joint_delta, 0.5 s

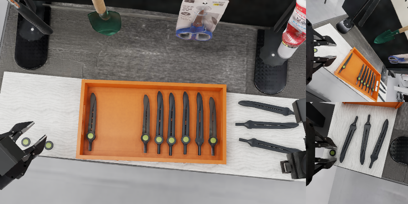R joints -36 -45 54 -74 -81 69 -22, 376 -333 17, 0 0 -100, 23 -97 0, 30. L joints -47 74 -96 -118 51 12 22, 383 231 123, 64 -34 -68, -65 -71 -26, 30. Camera 298 -21 950, 21 2 -98, 9 -100 0

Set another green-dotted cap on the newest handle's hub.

R501503500501498497492482 L500500500500500500500501
